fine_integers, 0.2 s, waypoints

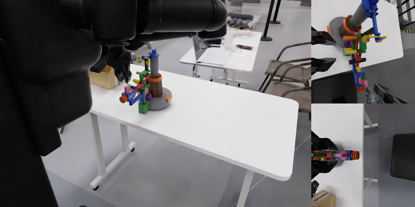R 281 25 232, 30 2 -95, -8 100 -1, 23. L 396 134 208, 6 -59 -80, -100 2 -9, 32. Camera -345 -555 631, 70 48 -52, 56 -83 -1
28093,2490,23227,-1161,28312,96,2270,39646,13372,20823,18346,-19382,6951,3191

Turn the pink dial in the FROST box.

29016,2532,20334,-1138,28316,67,2150,39640,13388,20781,18341,-19488,6939,3212
